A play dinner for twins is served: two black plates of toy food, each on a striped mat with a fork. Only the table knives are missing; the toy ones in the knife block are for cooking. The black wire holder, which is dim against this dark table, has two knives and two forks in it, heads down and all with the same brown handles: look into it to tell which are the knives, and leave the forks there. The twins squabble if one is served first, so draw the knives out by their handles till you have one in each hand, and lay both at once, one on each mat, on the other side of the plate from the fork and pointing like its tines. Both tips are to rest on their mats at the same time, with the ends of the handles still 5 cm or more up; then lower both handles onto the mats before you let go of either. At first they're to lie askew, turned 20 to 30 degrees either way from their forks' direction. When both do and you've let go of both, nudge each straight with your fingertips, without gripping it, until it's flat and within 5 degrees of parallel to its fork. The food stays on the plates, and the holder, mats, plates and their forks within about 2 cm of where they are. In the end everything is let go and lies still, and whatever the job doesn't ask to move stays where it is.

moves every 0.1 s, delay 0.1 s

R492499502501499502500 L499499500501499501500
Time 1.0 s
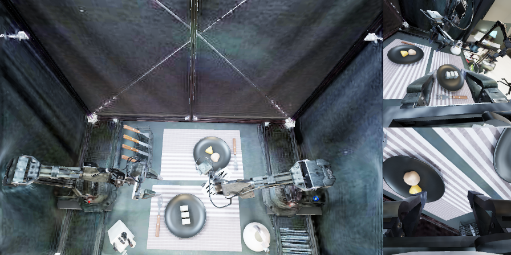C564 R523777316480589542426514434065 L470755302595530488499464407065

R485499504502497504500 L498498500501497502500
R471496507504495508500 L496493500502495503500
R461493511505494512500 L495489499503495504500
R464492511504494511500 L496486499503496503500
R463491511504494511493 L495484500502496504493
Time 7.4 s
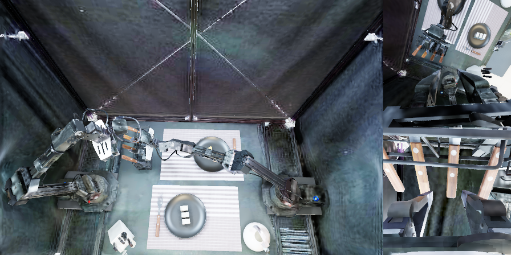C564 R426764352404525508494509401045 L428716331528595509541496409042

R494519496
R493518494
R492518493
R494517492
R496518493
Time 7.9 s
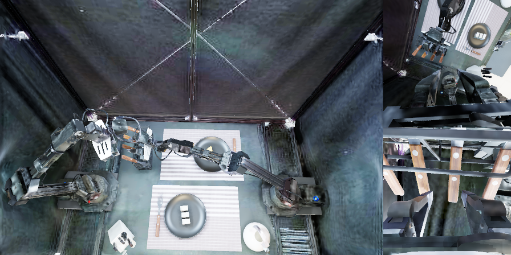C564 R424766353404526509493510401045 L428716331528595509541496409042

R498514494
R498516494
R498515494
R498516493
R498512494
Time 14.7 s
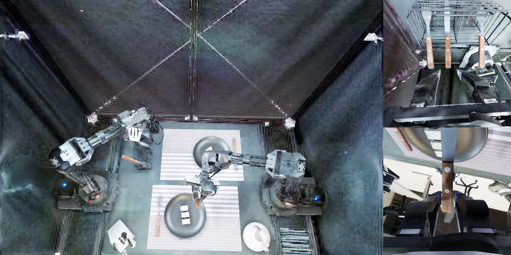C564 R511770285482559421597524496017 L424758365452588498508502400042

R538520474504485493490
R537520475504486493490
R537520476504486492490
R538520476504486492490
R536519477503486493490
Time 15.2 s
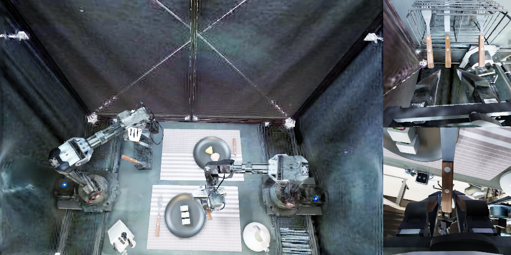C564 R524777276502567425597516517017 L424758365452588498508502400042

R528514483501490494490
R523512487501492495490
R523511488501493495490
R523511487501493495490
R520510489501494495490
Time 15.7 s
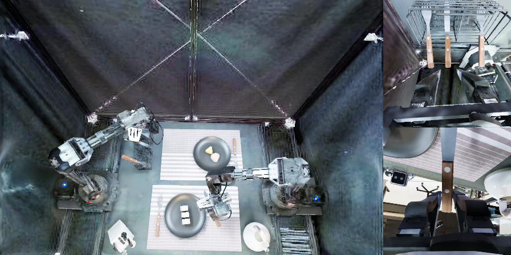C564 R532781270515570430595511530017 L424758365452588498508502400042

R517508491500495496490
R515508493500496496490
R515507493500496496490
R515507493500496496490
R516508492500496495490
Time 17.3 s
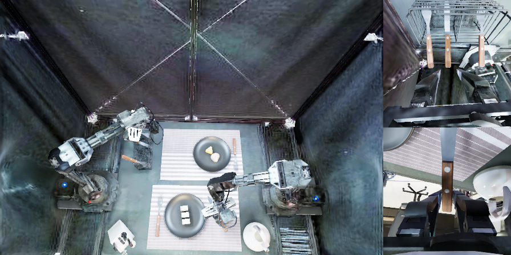C564 R539785265525570433592505539017 L424758365452588498508502400042

hold
hold
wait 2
L500509500500501501500
L499515500
L499519501500502501500
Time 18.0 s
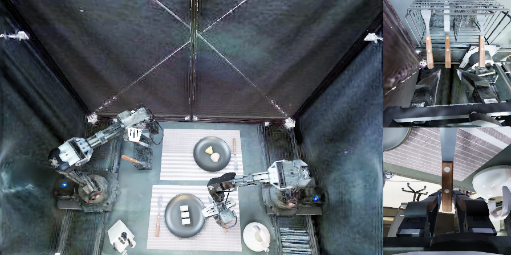C564 R540785265525570433592504539017 L424759365452588498507502400042

L499518501
L500515501
L501513500
L501512501
L501512500
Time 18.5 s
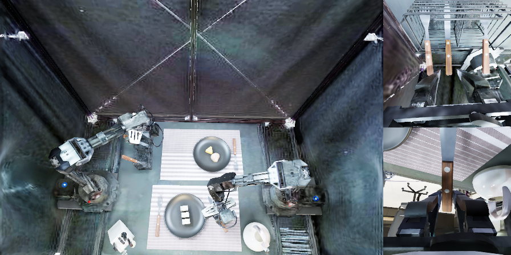C564 R540785265525570433592504539016 L424765365452588499506502400042

L501512500
L501511500
L501509500
L501506500
L501504499
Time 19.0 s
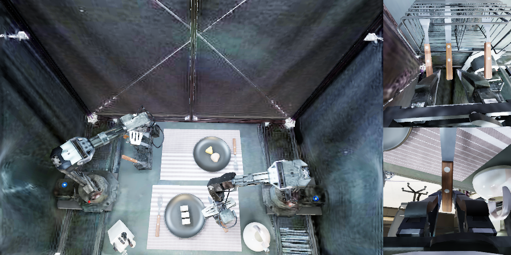C564 R540785265525570433592504539016 L424768366452588499506502400042

L501504499
L501503500
L501504500
L501503499
hold
hold
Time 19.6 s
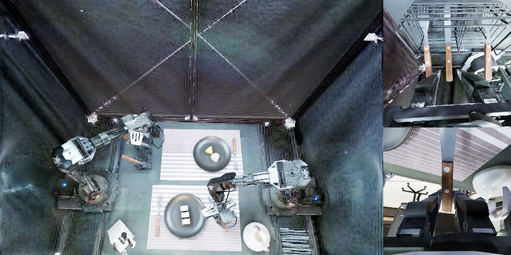C564 R540785265525570433592504539016 L424769365451587499506502400042

hold
hold
L500500500500500500460
L500500501500500500460
L499500501500500500473
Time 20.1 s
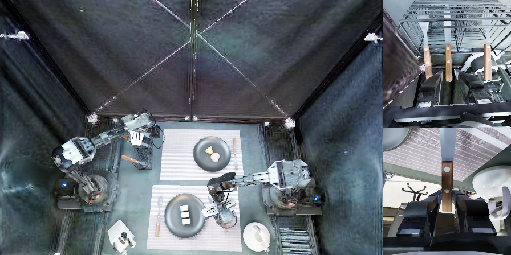C564 R540785265525570433592504539016 L424769365451587499506502400022

L499500500500500500484
L499499501500500500484
L500499501500501500484
L496490500
L494480500500500499490
L490467500501500497490
L487459502502500495490
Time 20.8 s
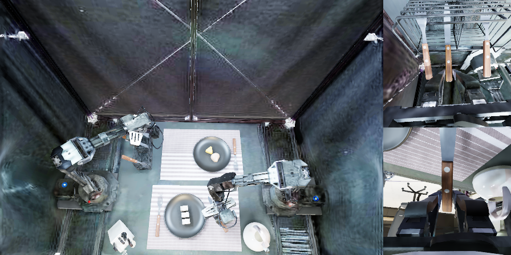C564 R540785265525570433592504539016 L423766365450587498505501400016

L489465503502499495490
L488464503502499494490
L487461502502499493490
L485457501502499492490
L490469502502499494490
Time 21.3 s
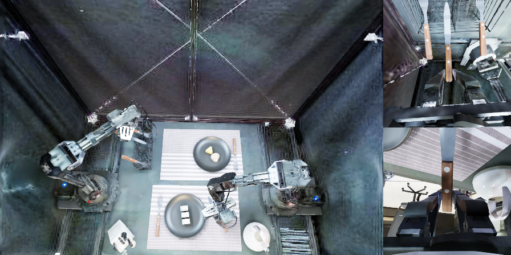C564 R540785265525570433592504539016 L418753365455589499505501400016

L490472501501502491490
L489469501500505488490
L503474502500510486490
L520485504500514486490
L535496504500516489490
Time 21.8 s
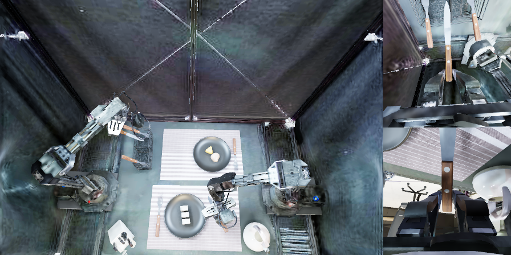C564 R540785265525570433592504539016 L414741365468595500497499400016

L542502505501516490490
L542505505500515492490
L540510505499514494490
L539515505499514495490
L540518506499515495490
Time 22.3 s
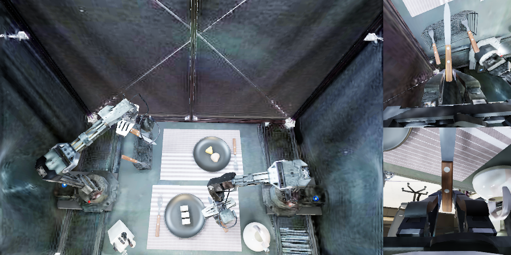C564 R540785265525570433592504539016 L429744366478598504474499403016

L538521506499515496490
L538523506498515496490
L537523506498514496490
L526514503499509497490
L527513504499509497490
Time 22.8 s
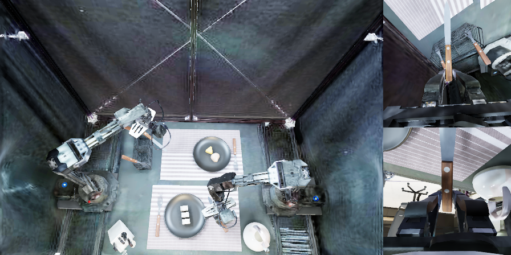C564 R540785265525570433592504539016 L444755368483598505455497411016

L531516504499512497490
L537521505499514496490
L527513503499510496490
L528511503499509496490
L531514504498511496490
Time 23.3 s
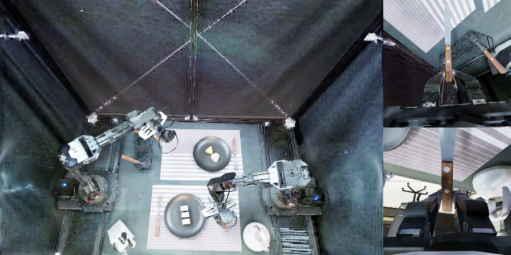C564 R540785265525570433592504539016 L454763369485599505441496419016

L538519504498513495490
L528511502499509495490
L528511502499510495490
L532514503499512495490
L538520504499514495490
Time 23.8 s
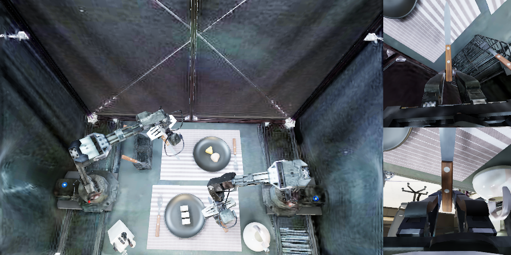C564 R540785265525570433592504539016 L465772371489599504429495430016

L528511502500509495490
L527511502500509495490
L531514502499512495490
L536518502499513495490
L527510500499509495490
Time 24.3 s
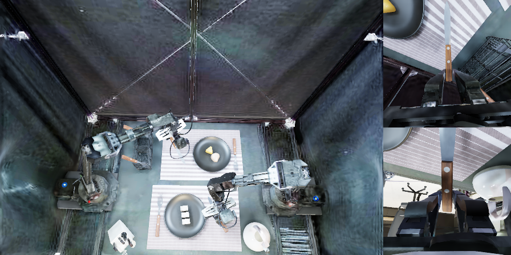C564 R540785265525570433592504539016 L477781372493600504418497443016

R500505500 L524508501499508495490
R499509500 L523506502500508495490
R501512500 L523507502500508495490
R501510500 L519502501500506496490
R501511500 L513503500500503497490
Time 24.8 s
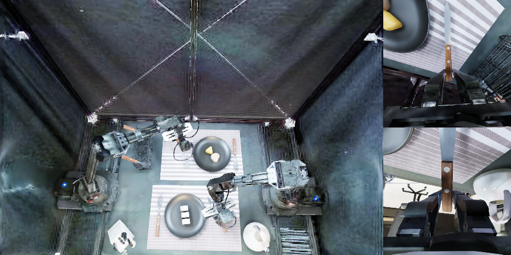C564 R539788265525570433592505539016 L485788372497600502411498454016

R501512500 L510502500500501497490
R501512500 L508502500500501497490
R501510500 L506502499500501497490
R502509499 L504502501
R503509499499500499490 L502504500501500499490
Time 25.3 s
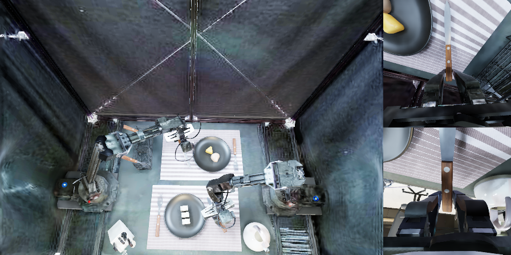C564 R539791265525570433592505539016 L487791373498600502410499455016

R503508498 L501503501
R502506498499500499490 L500503500501500500490
R503505498 L501502500
R502504499
R503503500
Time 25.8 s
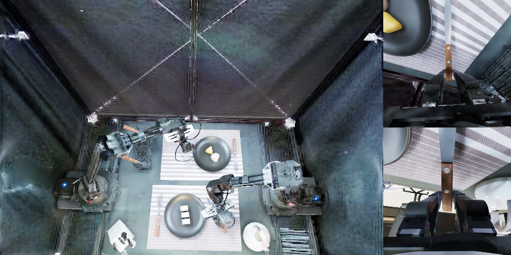C564 R539794265525569432592505539016 L487794373498600504410500456016

R502502499 L501498499
R503502499 L501498498
R502503500 L501498498
R502501500 L501497499
R502501500 L501498499
L501497499
L501497500
L501498500
L500498501
L501498500
L501498500
L500498500
L501498500
R500502499 L500499501
R501504498 L500501502
R501507498501500501490 L499506503498500499490
R501509497503500501490 L498508505497499498490
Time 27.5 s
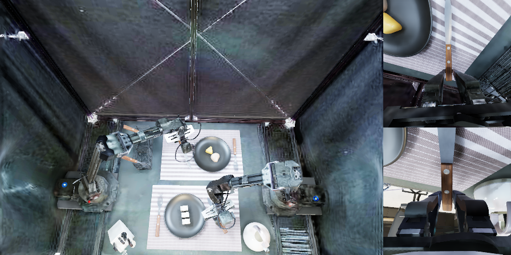C564 R540795264525569433592504539016 L487794373499600503410500456016

R501512497506500502490 L496513506495499497490
R501513496507500503490 L494517507493499497490
R501516496510500505490 L493522508490499496490
R501518496512500506490 L493527507487499496490
R500517497512500506490 L493529506487498496490
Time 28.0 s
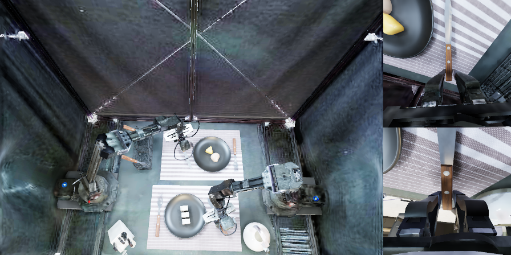C564 R541802262523577440592504540016 L487798374505600494410502456016

R499515499510500506490 L494525505489498497490
R499511499508500505490 L495521504490498497490
R498506500505501504490 L496516503493499499490
R499504500504500503490 L497515502495499499490
R498504500504501503490 L498513503495500498490
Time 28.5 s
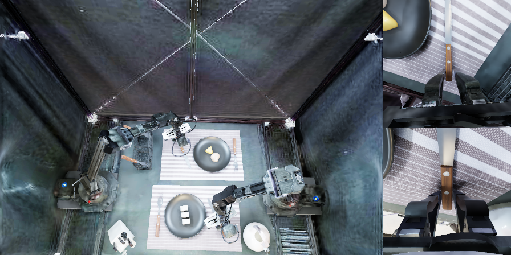C564 R542808261519585451591503541016 L486805375511598481411501454016

R497505500505500504490 L498515503495500498490
R498504500504500503490 L497513504496499499490
R499507500503500502490 L497513504
R499509501 L497513504
R499509501 L497513503
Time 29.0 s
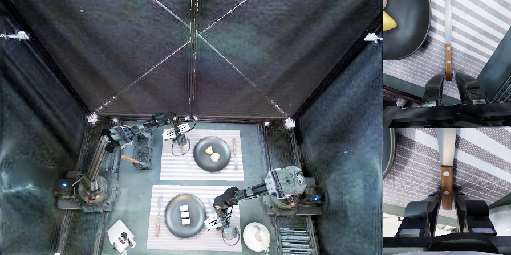C564 R541809261516587454591505541016 L486807375513596476411501455016

R498507501498500499490 L496511503501500503490
R499508501496500498490 L496510503504500504490
R500508502497500498490 L496509503504500504490
R500508501 L497509501502500503490
R500508502 L496507500
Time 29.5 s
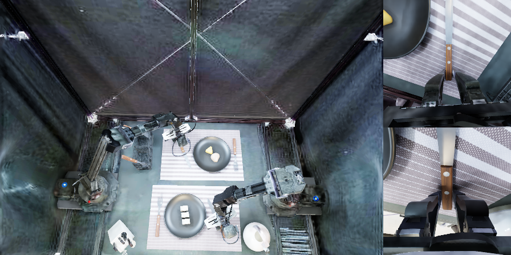C564 R541808261516585451591506540016 L486809376512597480411501454016

R501509502 L496506500
R500508502 L497506499
R500509502 L497506500
R500508502 L496506500
R500508502 L497505500
R501509502 L497505499
R501509502 L498505499
R501508502 L498505499
R501509502 L498505499
R500508502 L498505499
R500508502 L497505499
R501509502 L498505499
R500508502 L498505499
R501508502 L498505499
R500508502 L498505499
R501509502501500499518 L498505499499500501519
R500508502501500499518 L497506498499500501519
R501508502501500499514 L497505499499500501514
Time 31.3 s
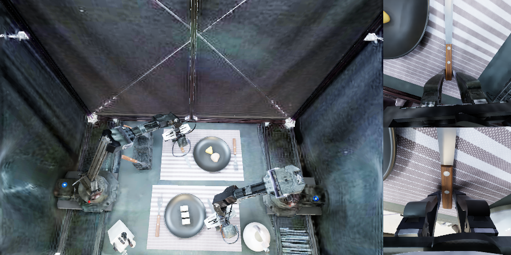C564 R540808261516585450592506539024 L486809376511598481411501455025

R503508504 L499504499
R504509504 L500504499
R504509504502498498500 L499504499
R504509504502498498500 L499504498
R503495504 L500492499
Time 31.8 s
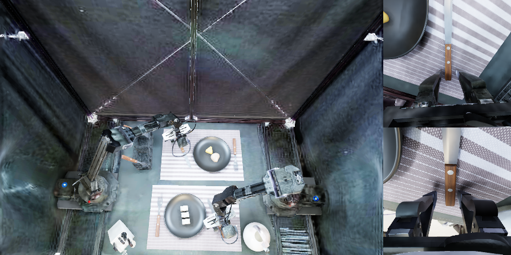C564 R540808260515585449592507539032 L486809376510598481411501455033

R503481502 L502480501
R511479500503504499500 L495477499499505500500
R513478497503510501500 L491474500499510498500
R516487500504514502467 L487478499500515497467
R515494505504515502467 L483487497499516497466
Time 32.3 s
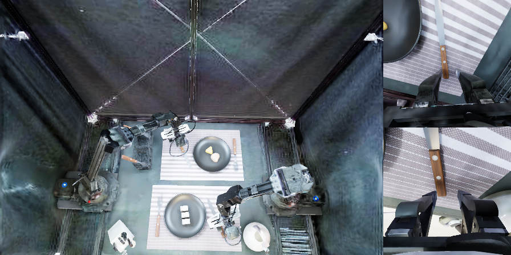C564 R545803260515586452594502533026 L483805374507597478407498463026

R510498506502511502481 L489491498499511497481
R505503504502512501500 L493496499499511498500
R502506503503514501500 L496498500499513498500
R500505502503512502500 L497499500499511498500
R498504500502509502500 L498502501499508499500
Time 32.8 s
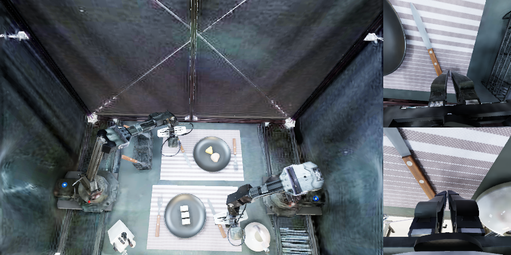C564 R550804262506589454599501514000 L478805373503597475401499483000

R497505500502509501500 L499505501499507499500
R496506500502509501500 L500507502499508500500
R496507500502509501500 L501507502499508499500
R496506500501507501500 L502505503499507499500
R498504500501504501500 L503501503499504499500
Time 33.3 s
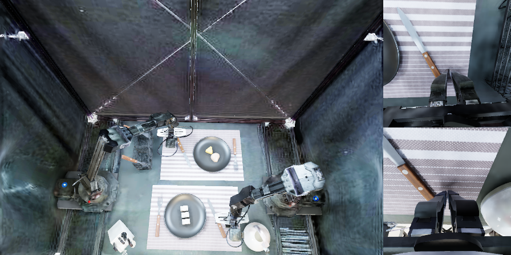C564 R549807261499590456600501501000 L477808372500596474400499496000

R498502500 L504499503
L504497503
L503497503
L504497503
L503497503
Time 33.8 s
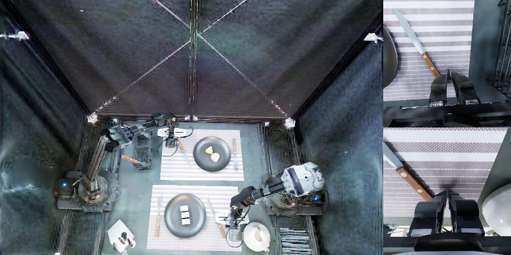C564 R549808261498590457600502499000 L477809373499596473400498498000

L502498502
L501499502
hold
hold
hold
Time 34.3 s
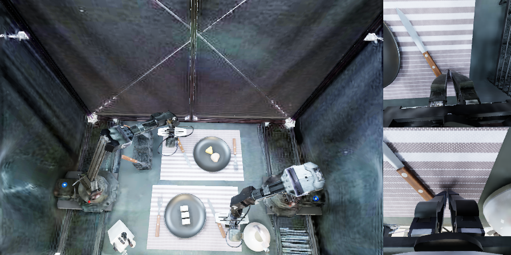C564 R549808261498590457600502499000 L478808373500596473400499498000

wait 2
R495501497 L504501503
R490503493 L507503506
R484501490 L513503507
R482500490 L515501508
R485499493 L512500506
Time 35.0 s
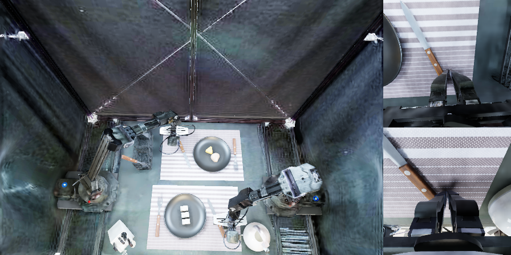C564 R546809259498590457600501498000 L481809376500596473400500498000

R487500496 L512500504
R487499497 L511500502
R488499497 L511500501
R490499498 L508500500
R490499498 L509499499
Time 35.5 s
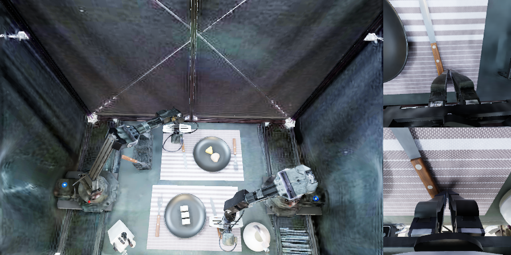C564 R542809257499590456600501498000 L485809379500596473400500498000

R490500498 L510499498
R490500498 L510500498
R491499499 L510499497
R492499500 L508499496
R494500500 L506499495
